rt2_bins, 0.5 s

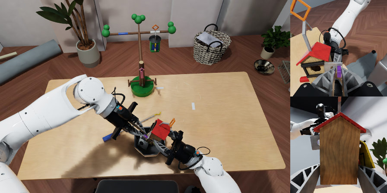R 359 -53 202, 37 81 46, 91 -42 0, 50. L 332 3 263, -30 -71 -64, -87 48 -12, 7. Camera 5 -15 974, 57 1 -82, 1 -100 -1

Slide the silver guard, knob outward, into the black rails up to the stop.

0 128 128 128 128 128 128 227 134 123 131 140 149 142 255
